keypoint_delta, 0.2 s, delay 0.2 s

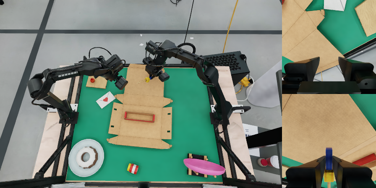R 59 899 511, -32 91 -27, 63 -1 -78, 11. L -140 854 478, 30 91 29, -71 2 70, 45. Camera 1012, -1 91 40, 100 1 0

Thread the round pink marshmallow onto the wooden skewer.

R500500500507500491493500509 L485505515485505500500505491
